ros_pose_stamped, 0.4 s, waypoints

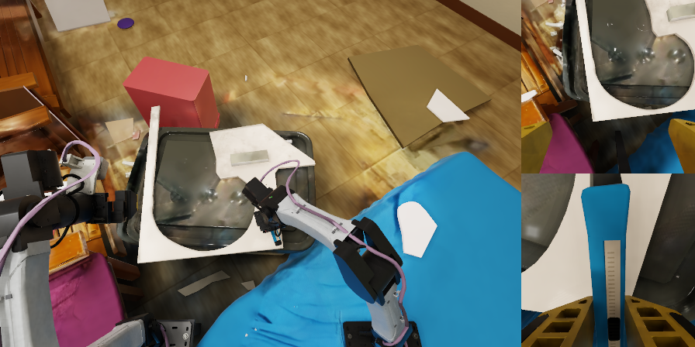R 315 -18 38, 11 2 -99, 30 -95 1, 21. L 274 355 328, 48 0 -88, 0 -100 0, 94. Camera 49 7 878, 47 1 -88, 0 -100 -1
right_pose: {position: {x: 0.3151, y: -0.0184, z: 0.0378}, orientation: {x: -0.987, y: -0.150, z: -0.059, w: 0.003}}
right_gripper: {position: 0.0213}
left_pose: {position: {x: 0.2745, y: 0.3553, z: 0.3277}, orientation: {x: 0.969, y: 0.000, z: 0.248, w: 0.001}}
left_gripper: {position: 0.0944}

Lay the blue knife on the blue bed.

right_pose: {position: {x: 0.3141, y: -0.0198, z: 0.0463}, orientation: {x: -0.987, y: -0.150, z: -0.061, w: 0.006}}
right_gripper: {position: 0.0045}
